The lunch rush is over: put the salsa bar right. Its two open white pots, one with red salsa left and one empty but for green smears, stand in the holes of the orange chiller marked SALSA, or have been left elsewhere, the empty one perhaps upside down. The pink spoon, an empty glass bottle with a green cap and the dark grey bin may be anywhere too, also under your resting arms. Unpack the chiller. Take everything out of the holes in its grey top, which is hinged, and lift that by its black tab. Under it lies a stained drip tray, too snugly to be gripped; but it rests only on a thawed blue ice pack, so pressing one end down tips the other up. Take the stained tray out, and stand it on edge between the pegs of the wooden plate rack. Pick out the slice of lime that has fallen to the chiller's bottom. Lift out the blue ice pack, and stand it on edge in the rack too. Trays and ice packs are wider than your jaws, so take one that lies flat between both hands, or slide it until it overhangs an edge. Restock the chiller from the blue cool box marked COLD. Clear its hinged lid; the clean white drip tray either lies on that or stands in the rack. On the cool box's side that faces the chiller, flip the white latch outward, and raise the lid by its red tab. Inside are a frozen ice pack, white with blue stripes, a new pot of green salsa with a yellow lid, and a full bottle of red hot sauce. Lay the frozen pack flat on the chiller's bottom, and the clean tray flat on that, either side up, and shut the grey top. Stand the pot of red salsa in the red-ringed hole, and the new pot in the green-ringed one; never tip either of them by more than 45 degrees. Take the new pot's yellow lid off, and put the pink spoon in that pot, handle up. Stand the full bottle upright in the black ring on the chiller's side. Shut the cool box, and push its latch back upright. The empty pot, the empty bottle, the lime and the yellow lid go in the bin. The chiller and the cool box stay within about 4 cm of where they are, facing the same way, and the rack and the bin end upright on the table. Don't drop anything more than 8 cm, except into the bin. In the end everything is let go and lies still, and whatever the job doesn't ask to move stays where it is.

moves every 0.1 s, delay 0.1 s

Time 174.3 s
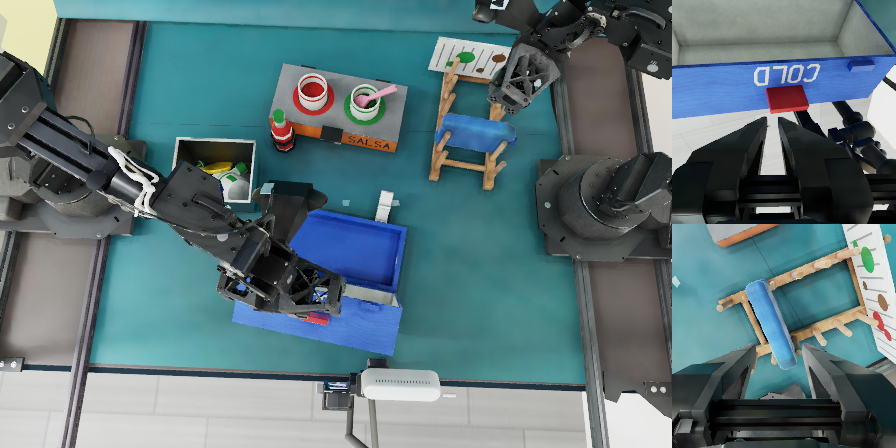C574 R565660353482598509553502585039 L487659263516597480596480481007

L504507486496503496500
L502507492
L500505494
L499503495
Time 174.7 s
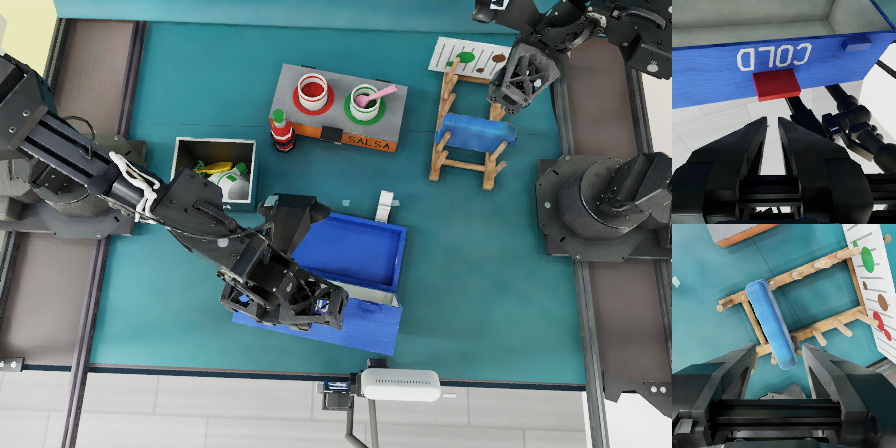C574 R565660353482598509553502585039 L488660261519595476595476481007

L499501496
L499502496
L499501497
L499501498
